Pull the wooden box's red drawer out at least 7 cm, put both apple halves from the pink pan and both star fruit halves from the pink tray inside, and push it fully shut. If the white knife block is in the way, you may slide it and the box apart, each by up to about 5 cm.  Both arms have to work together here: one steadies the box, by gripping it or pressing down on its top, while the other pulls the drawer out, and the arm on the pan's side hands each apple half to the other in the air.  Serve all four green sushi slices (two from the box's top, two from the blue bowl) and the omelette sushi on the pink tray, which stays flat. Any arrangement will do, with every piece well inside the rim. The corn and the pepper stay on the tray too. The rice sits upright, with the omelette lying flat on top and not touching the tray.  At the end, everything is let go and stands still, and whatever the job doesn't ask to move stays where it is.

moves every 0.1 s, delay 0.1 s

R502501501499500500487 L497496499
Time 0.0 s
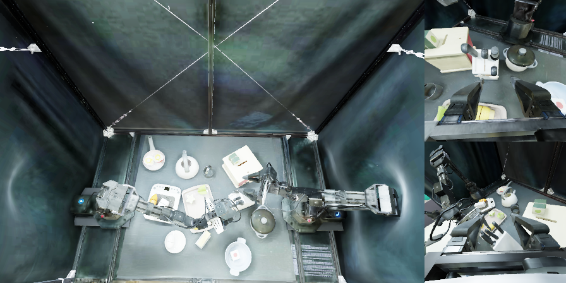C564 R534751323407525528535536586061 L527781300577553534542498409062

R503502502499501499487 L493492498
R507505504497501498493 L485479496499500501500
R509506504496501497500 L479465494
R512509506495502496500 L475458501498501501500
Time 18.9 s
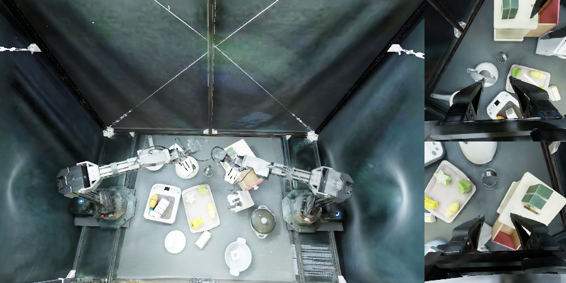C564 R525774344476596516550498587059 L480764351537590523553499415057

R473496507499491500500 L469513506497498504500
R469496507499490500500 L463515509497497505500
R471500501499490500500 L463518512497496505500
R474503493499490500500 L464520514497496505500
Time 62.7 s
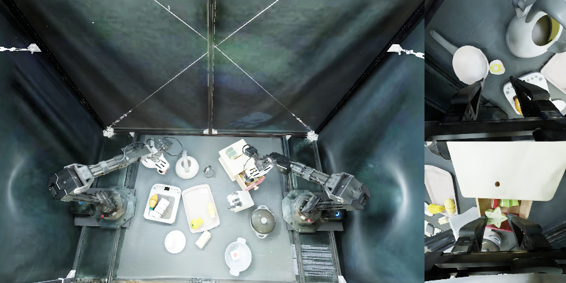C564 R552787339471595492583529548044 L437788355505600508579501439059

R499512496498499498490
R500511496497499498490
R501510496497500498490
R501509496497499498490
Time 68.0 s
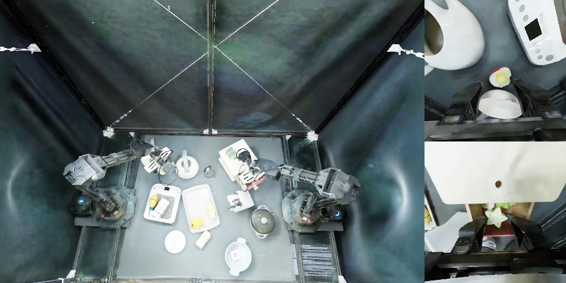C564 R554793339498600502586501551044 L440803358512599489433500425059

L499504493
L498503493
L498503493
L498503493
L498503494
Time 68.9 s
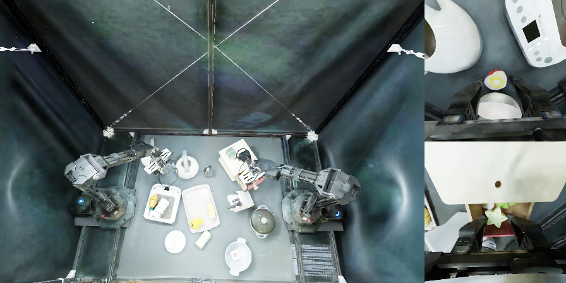C564 R554793339498600502586501551044 L440804357511599488433499426059

hold
L501500501
L503500504
L503500503
L503499503
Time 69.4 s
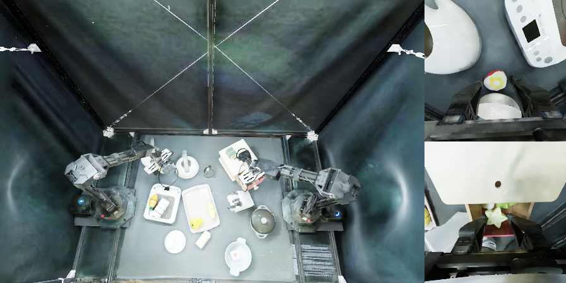C564 R554793339498600502586501551044 L439805356511599487433498426059

L503498504500500500460
L503497504500500499460
L503497504501500499460
L503497504501500499460
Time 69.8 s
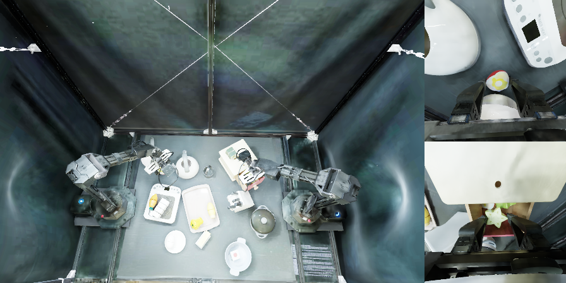C564 R554793339498600502586501551044 L439805356510599486433497426048

L503497504501500499460
L502497504
L501498502
hold
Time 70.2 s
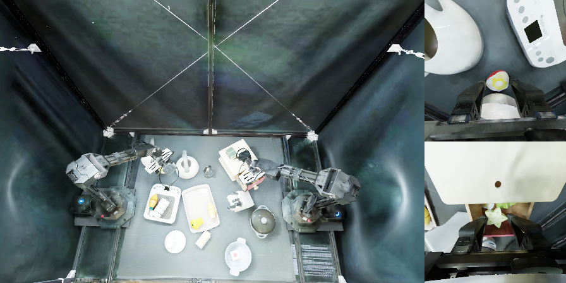C564 R554793339498600502586501551044 L440805357511599487433498426048

hold
L500495500
L501489500
L502478499500498499490
L503469499501495497490
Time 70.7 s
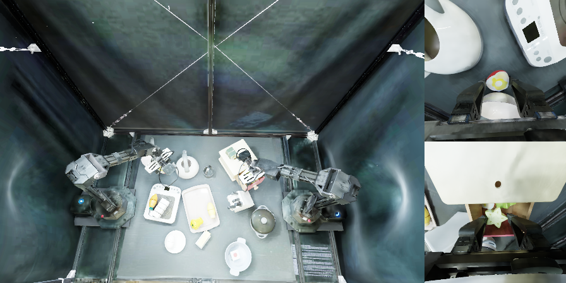C564 R554793339497600502586501551044 L440803357511598487433497426048

L508463498501491494490
L511460498501487492490
L517462497500484490490
L522464497500482488490
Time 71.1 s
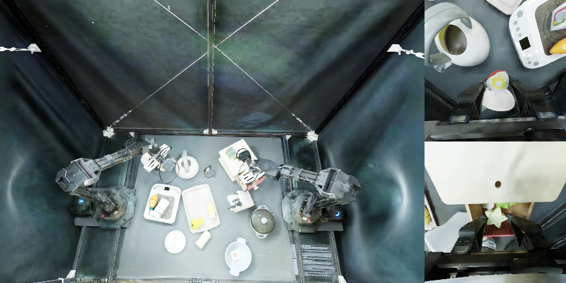C564 R554793339497600502586501551044 L443791356518598489442502418048

L527467496500482487490
L530468496501482487490
L531468496501481487490
L531468497501481487490
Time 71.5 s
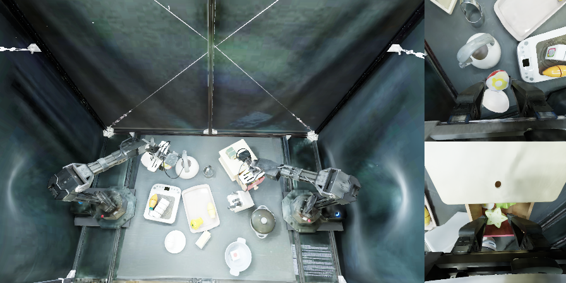C564 R554793339497600502586501551044 L451781355533594495464508407048

L531467497501481486490
L532467498501481486490
L532467498501482486490
L532467498501482487490
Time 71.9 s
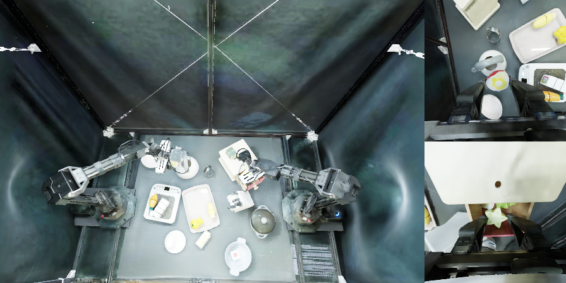C564 R554793339498600502586501551044 L460772354544590504486511402048

L532471498501482487490
L534474498502482487490
L536480498503482486490
L539485497503482487490
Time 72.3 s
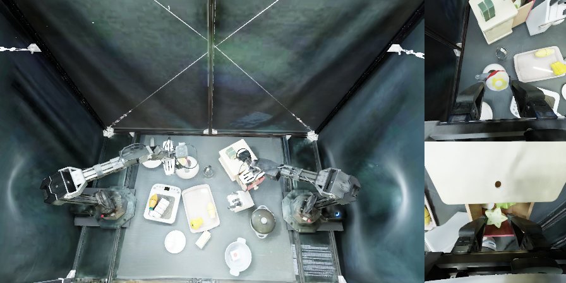C564 R554793339498600502586501551044 L471764354554583516513511401048

L541491497503483487490
L542496497503484488490
L529497498503491492490
L526497498503493493490
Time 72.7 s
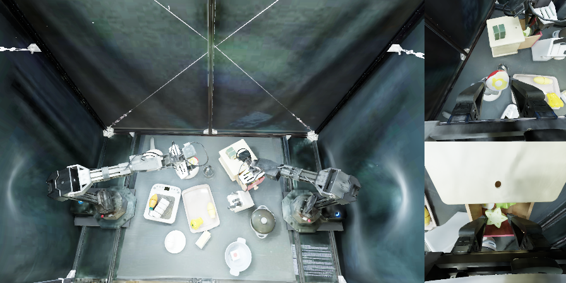C564 R554793339498600502586501551044 L484761353559574532540507409048

L526497500503490493490
L527497498502491493490
L520497497503496495490
L516496499503497496490
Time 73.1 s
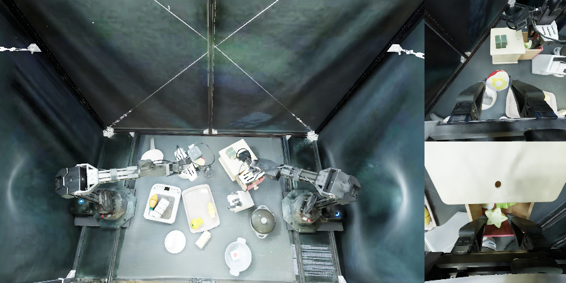C564 R554793339498600502586501551044 L492761352560568541553505415048

L515497500502496496490
L515497498502496496490
L513497497502496497490
L512497498502497497490
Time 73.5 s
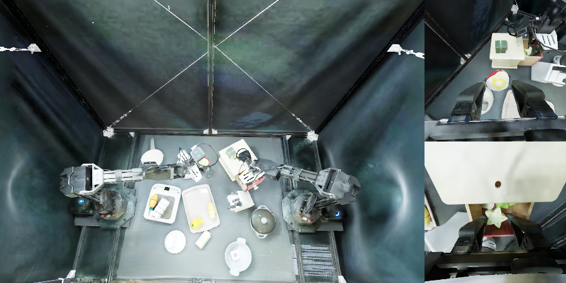C564 R554793339498600502586501551044 L497761352560565546559503419048

L509496499502499498490
L509497499502499498490
L510497498501498497490
L510497498501498497490
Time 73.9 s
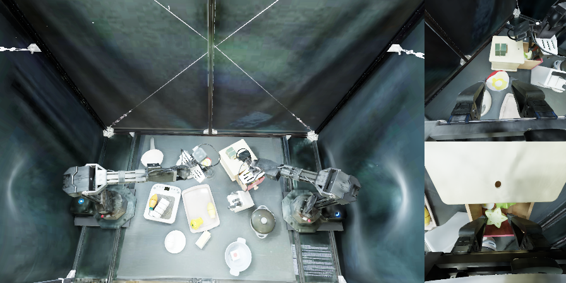C564 R554793339498600502586501551044 L499761352560563549561503421048

L506497498
L504497499
L503497499
L504496499
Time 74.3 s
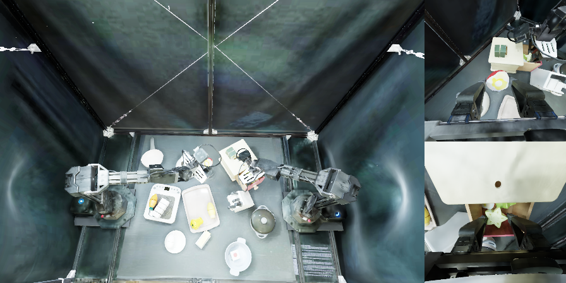C564 R554793339498600502586501551044 L501761351560562551563501423048

L503496499
L502498499
L501499499
hold
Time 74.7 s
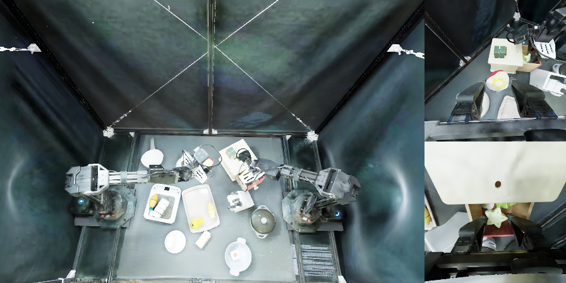C564 R554793339498600502586501551044 L501760351561561551563502422048

hold
hold
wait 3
R500500499500500500514
R501500500500500500509
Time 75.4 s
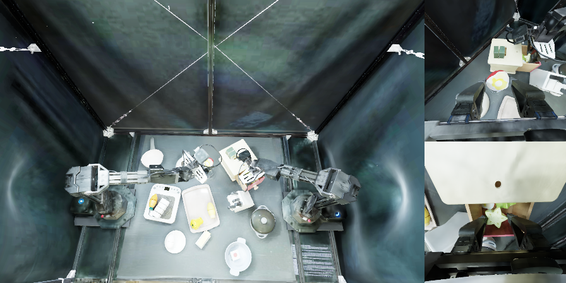C564 R554793339497600502586501551045 L501760351561561551563502422048

R500499500500500501507
hold
hold
hold
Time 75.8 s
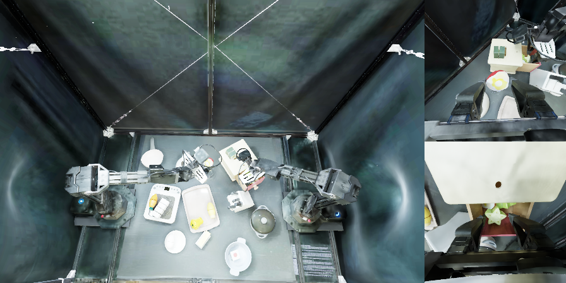C564 R554792339497600503586501551053 L501760351561561551563502422048

R501496500
R501490501
R497477503499500502500
R492466506498499505500
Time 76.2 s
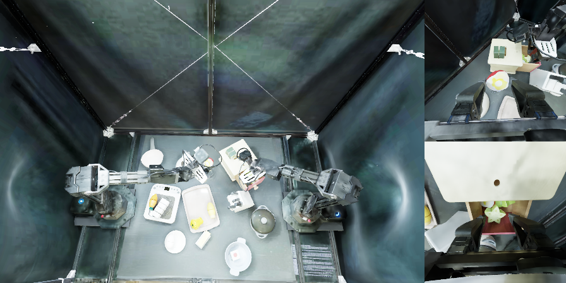C564 R554790339497600502586502551053 L501760351561561551563502422048

R481458510495499511500
R474454513493499514500
R462456516492500518500
R454458517491499521500
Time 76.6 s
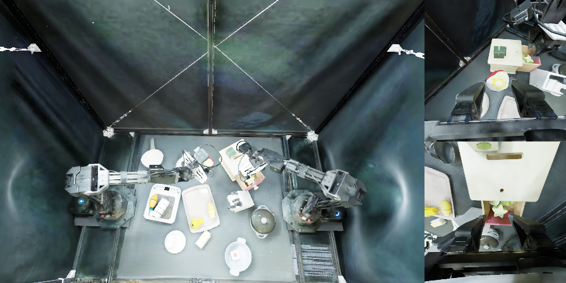C564 R550779342488599497585512552053 L501760351561561551563502422048

R449462518490499522508
R447464519489499521508
R446464519489499521505
R446464518489498522500
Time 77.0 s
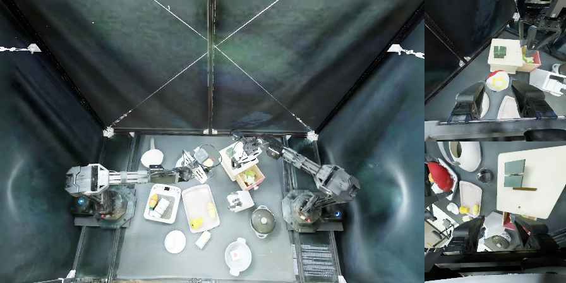C564 R532764349461591485576541550059 L501760351561561551563502422048

R450470515489498521500
R454475512490498520500
R466483508493499515500
R468492502494499514500
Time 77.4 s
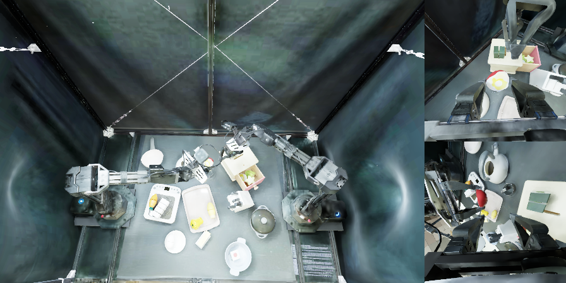C564 R517756353443578474565561545059 L501760351561561551563502422048

R466498499494499515500
R475499499496499511500
R479503496497500508500
R481506493498499506500
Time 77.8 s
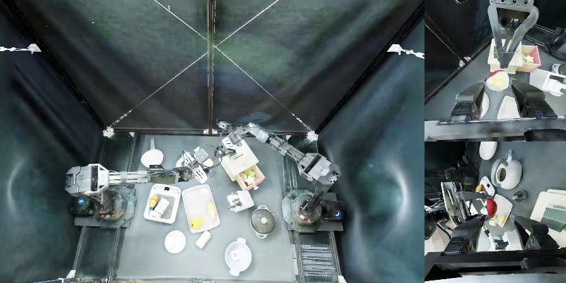C564 R508755354432567469554574541059 L501760351561561551563502422048

R482509490498499505500
R487508490498499503500
R490507491
R491507492
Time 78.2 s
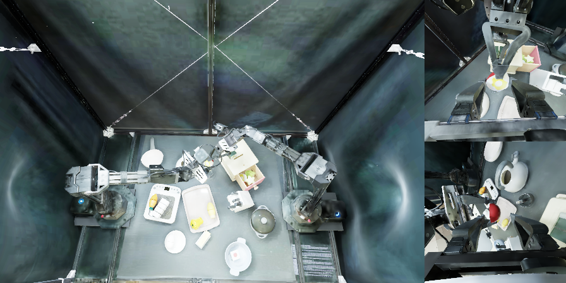C564 R503757353429563468551577540059 L501760351561561551563502422048

R491508492
R491506492
R493506493
R493506493
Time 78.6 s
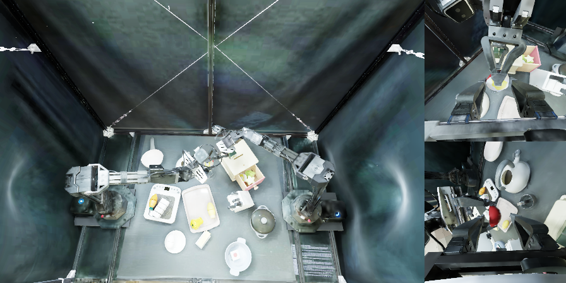C564 R500760352429563468551577539059 L501760351561561551563502422048

R493506493
R494503494
R496502494
R497500496
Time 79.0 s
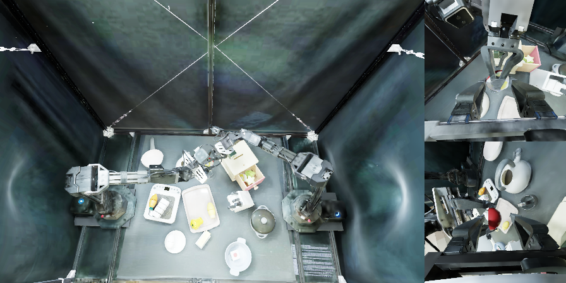C564 R499761351429563468551577539059 L501760351561561551563502422048

R498500496500498501460
R498500496500498501460
R498499496500499501460
R499501498500499500471
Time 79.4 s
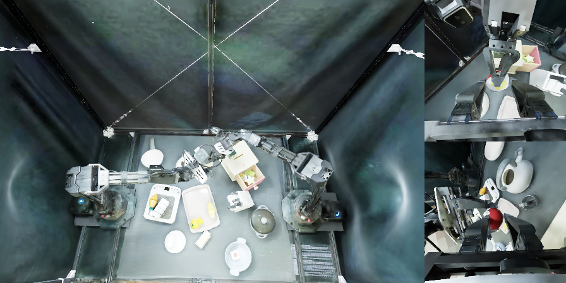C564 R498761350429562468550577539028 L501760351561561550563502422048

R500501499500499500473
R499501498500499500473
R500501498500499500473
hold
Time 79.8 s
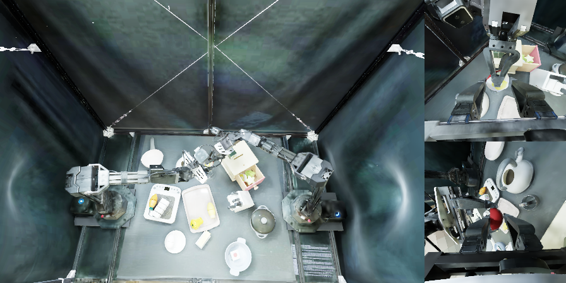C564 R498761350429562468550577540027 L501760351561561550563502422048

R500501498
hold
hold
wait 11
L500500500500500500514
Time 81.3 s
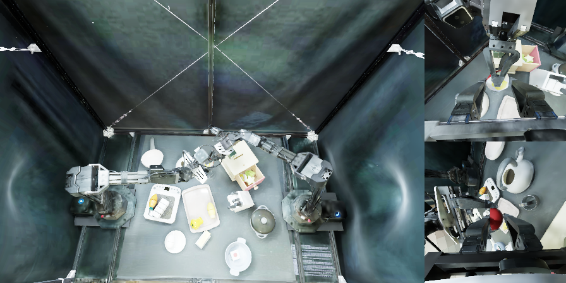C564 R498761350429562467549577540027 L501761351561561550563502422048

L500499500500500500514
L500500501500499500512
R500498501
R500497503
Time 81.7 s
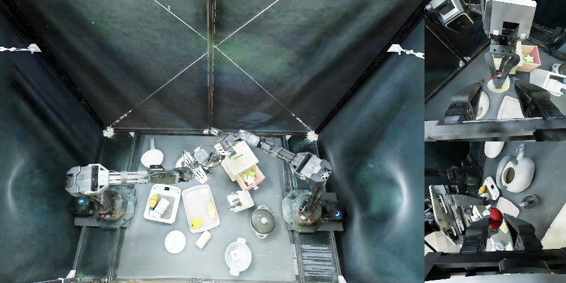C564 R498762349430562466549577540027 L502760351561561551563502422060

R501497503
R501497503
R500498502 L497498496
R500497501 L494495493
R504496502501501499490 L484490487498501502500
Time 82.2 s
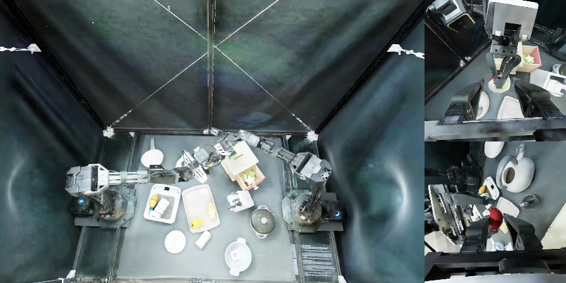C564 R498762349430562466549577540027 L501759351560561551564502423060

R509493503 L476488481497501504500
R518493500502501498490 L467496477496501506500
R526494497503501497490 L462503476495500508500
R525496495503502496490 L466509480495501508500
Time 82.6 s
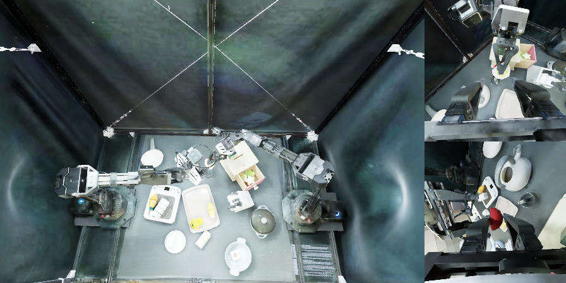C564 R502761349431564468551576540027 L493754346559564549564501423060

R529500490504502495490 L466515485494501508500
R534506486505502493490 L463521489493500509500
R537507485506502493490 L462523492493500510500
R537510483506502492490 L462525499494500510460
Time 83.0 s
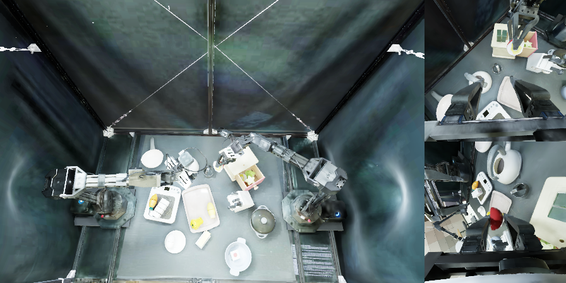C564 R512761346434570473557570542027 L482756341554572544563500423060

R537512480506501492490 L463526506494499510460
R537514480506501492490 L462527510494499510460
R525511484504501494490 L472523507495499507472
R526512486503501494490 L473523510494499507486
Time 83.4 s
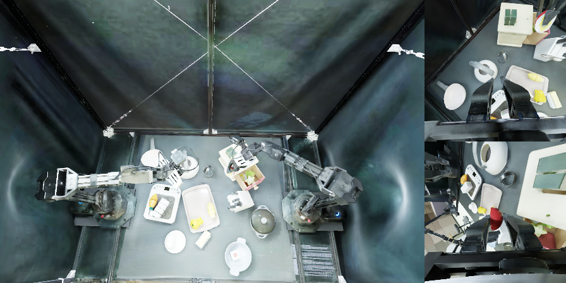C564 R525764340440577480564562545027 L470761343547579540564501423007

R530513486504501493490 L470525514494500509500
R536515485505501492490 L465528519493499509500
R524512489504500494490 L474523512495498507500
R524512497504501493490 L474522511494499507500
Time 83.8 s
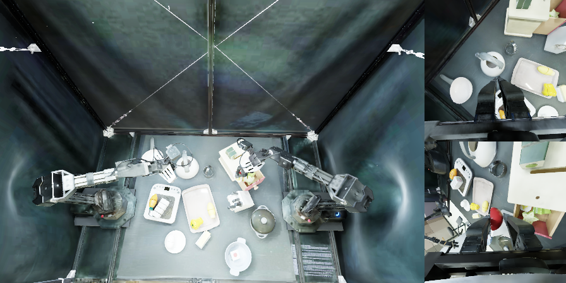C564 R535766336445582485569555547027 L461766348541584535564501423000

R527514502504501492490 L471525512493500509500
R533516505505502491490 L464528518492499509500
R524513505503502493490 L474522512494498507500
R520516509503501493490 L474522511494498507500
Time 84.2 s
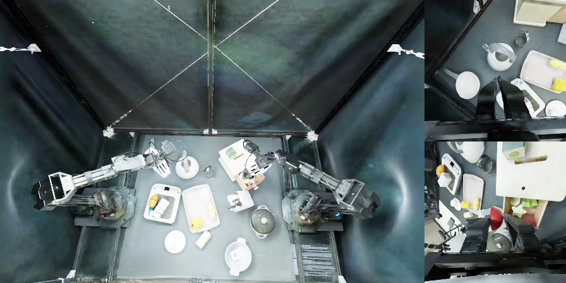C564 R543769336450586490573548549027 L453771352536588530563501422000

R519520513503501492490 L471526511493500508500
R522523516504502491490 L464530516492499510500
R515518511503502493490 L474525511493498507500
R511521508502501494490 L475526509492498507500
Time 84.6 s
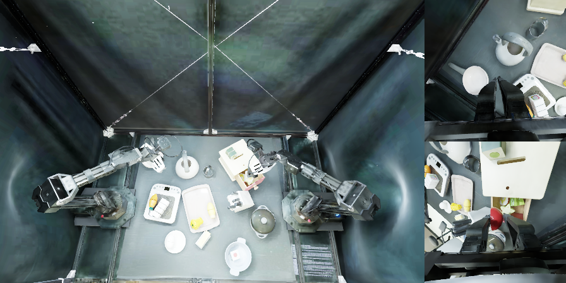C564 R550773340457590496578539549027 L443776359529592526564501423000

R509526507502501494490 L471529510491500509500
R510530507502501493490 L465531514491499510500
R507529506501501494490 L466535512490498510500
R504528504501501495490 L470539510489498510500
